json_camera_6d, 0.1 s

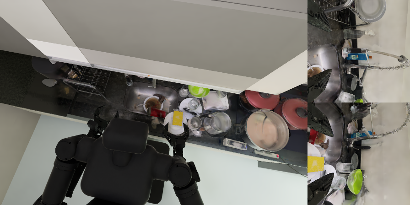R 143 118 973, 2 -83 56, 100 3 0, 95. L -275 24 997, 36 -79 49, 93 36 -11, 95. Camera 1340, 0 -30 -95
{"right": {"position": [0.143, 0.118, 0.973], "rotation": [0.015, -0.556, -0.831, 1.000, 0.027, 0.001], "gripper": 0.095}, "left": {"position": [-0.275, 0.024, 0.997], "rotation": [0.086, -0.498, -0.863, 0.927, 0.356, -0.113], "gripper": 0.095}}

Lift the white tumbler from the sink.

{"right": {"position": [0.148, 0.120, 0.975], "rotation": [0.026, -0.576, -0.817, 0.999, 0.037, 0.005], "gripper": 0.095}, "left": {"position": [-0.275, 0.024, 0.997], "rotation": [0.086, -0.498, -0.863, 0.927, 0.356, -0.113], "gripper": 0.095}}
